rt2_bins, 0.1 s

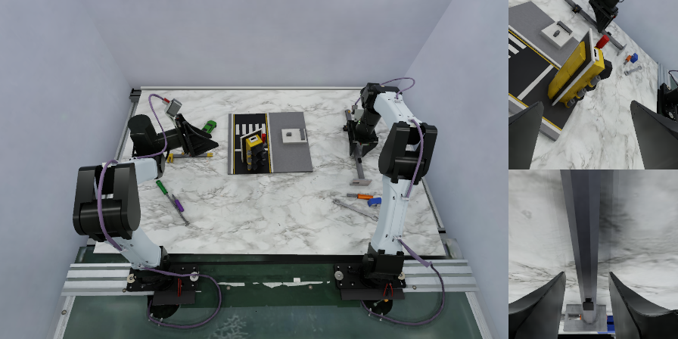R 423 -349 22, -4 -1 -100, -2 -100 1, 40. L 373 166 180, 39 -92 -3, -75 -34 57, 85. Camera -108 40 840, 49 -1 -87, -1 -100 0

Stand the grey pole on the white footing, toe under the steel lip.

0 128 128 128 128 128 128 136 128 128 128 128 128 128 0
